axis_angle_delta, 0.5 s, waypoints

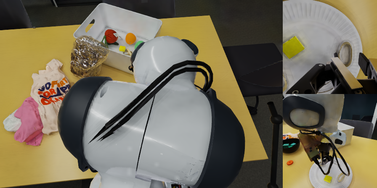R 395 -155 49, 9 23 -97, 47 85 25, 41. Camera -7 -8 820, 47 -9 -88, -19 -98 0

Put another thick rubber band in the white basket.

position: 0.6 0.4 -2.5; rotation: -0.43 0.81 0.40 0.9; gripper: 4.1
